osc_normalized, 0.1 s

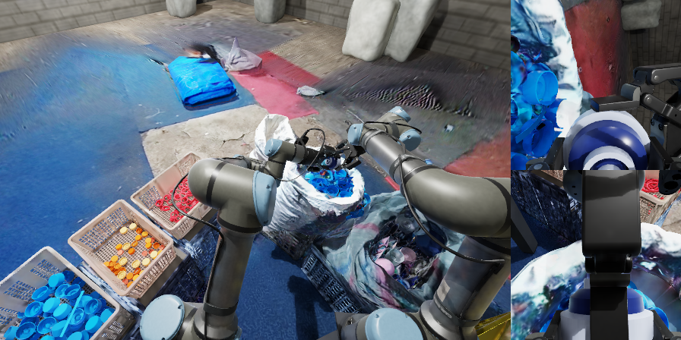R 615 -261 893, -11 63 -77, 99 16 -1, 71. L 615 -259 900, 15 -93 -35, 6 -34 94, 72. Camera -91 61 1606, 67 3 -74, 5 -100 1

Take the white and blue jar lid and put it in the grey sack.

[0.000, 0.000, 0.000, 0.000, 0.000, 0.000, 0.29, 0.000, 0.000, 0.000, 0.000, 0.000, 0.000, 0.15]
